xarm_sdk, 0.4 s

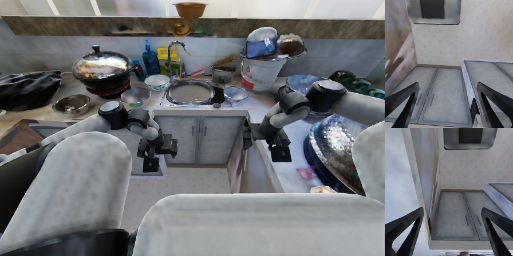R 353 -182 134, 1 1 -100, 1 100 1, 90. L 349 173 82, -1 -5 -100, -2 100 -5, 90. Base. Camera 64 60 533, 70 -1 -72, -1 -100 1
right.set_servo_cartesian([353.0, -182.1, 133.8, 179.6, 0.4, 179.4])
right.set_gripper_position(847)
left.set_servo_cartesian([348.8, 173.0, 82.2, -177.1, -0.8, -178.8])
left.set_gripper_position(846)
base.move(0.0, 0.0, 0.0)

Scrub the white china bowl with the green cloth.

right.set_gripper_position(845)
left.set_gripper_position(837)
base.move(19.8, 2.7, 0.0)
